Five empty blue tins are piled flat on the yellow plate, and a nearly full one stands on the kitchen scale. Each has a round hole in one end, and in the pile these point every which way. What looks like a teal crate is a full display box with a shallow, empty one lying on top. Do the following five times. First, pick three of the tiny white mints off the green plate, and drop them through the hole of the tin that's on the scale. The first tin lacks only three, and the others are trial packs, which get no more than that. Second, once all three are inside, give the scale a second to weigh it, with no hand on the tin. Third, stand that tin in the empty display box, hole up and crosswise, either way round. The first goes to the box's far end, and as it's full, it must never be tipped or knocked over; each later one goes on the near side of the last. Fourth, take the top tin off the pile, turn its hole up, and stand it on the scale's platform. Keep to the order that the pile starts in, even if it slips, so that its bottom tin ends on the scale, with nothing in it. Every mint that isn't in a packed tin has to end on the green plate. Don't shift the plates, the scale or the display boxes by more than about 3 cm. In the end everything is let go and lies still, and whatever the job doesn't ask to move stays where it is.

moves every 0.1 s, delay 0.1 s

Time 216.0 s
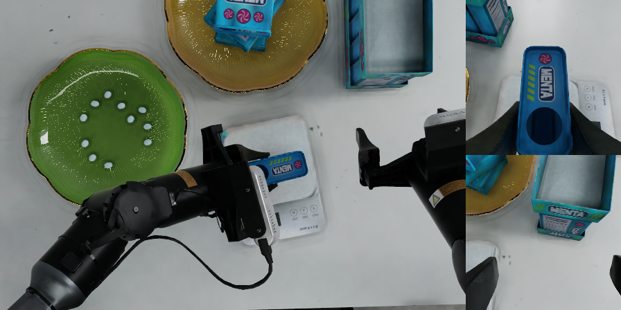C588 R550666261484578561597501524099 L507674246570570516523499403034

L501511500
L501508500
L501504499499499499522
L501502499499499499522
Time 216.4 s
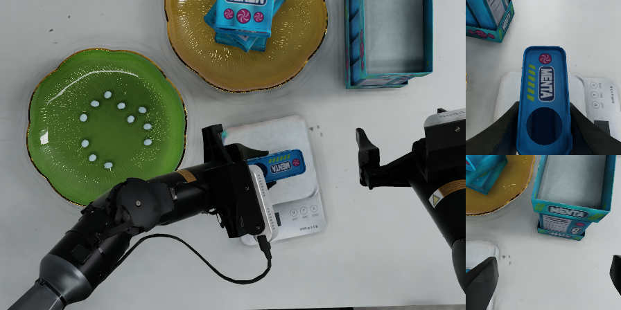C588 R550666261484578561597501524099 L507677247570570517524500403042

L500501499499499499513
hold
hold
hold
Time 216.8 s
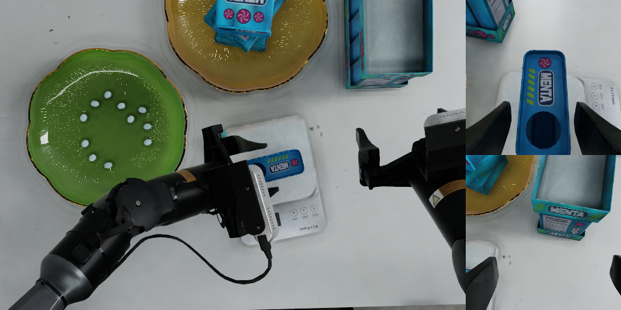C588 R550666261484578561597501524099 L507677247570569518524500403055

hold
L492492498
L484484496
L475474493
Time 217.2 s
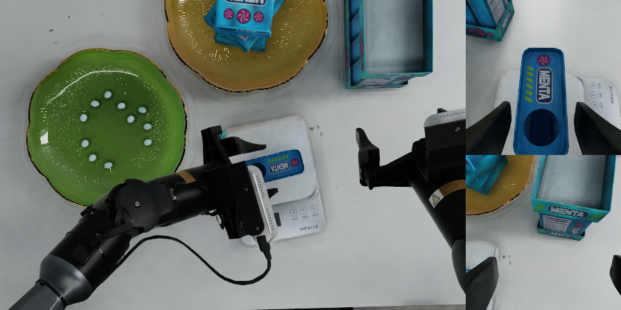C588 R550666261484578561597501524099 L505675246570570518525500403055

L468467492
L464475500497501504500
L461485508495500509500
L470492510495500509500
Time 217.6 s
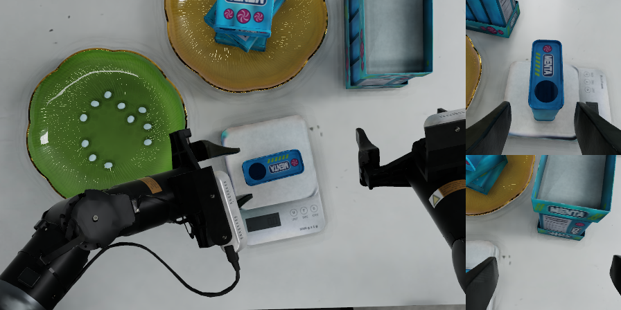C588 R550666261484578561597501524099 L495669246567572516525498403055

L472499515495499510500
L471505520495498512500
L469511523494497514500
L466516524493496515465
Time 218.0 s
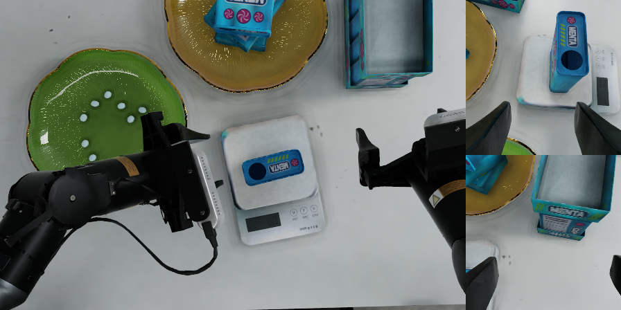C588 R550666261484578561597501524099 L484671252556582512528495404048

L465517523493496515465
L464516523493495515479
L462516522494495515500
L461516522494494515500
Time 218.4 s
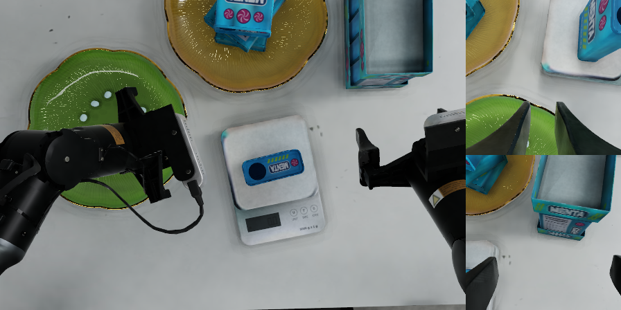C588 R550666261484578561597501524099 L474676258543590508533493406020

L460516521494494515500
L471510514496495511500
L470509513497495511500
L467511515496494512500
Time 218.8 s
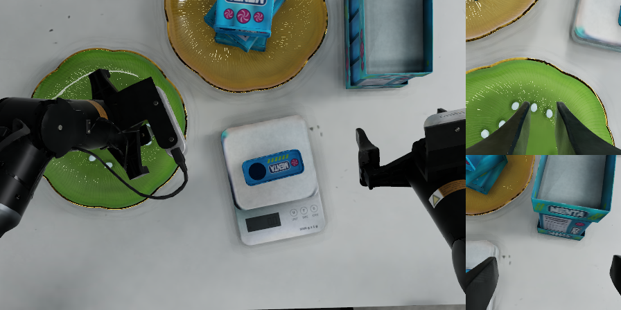C588 R550666261484578561597501524099 L464681263531595505539493408020

L461513518496493514500
L469510514497494510500
L469510512497494510500
L470511512497494510500
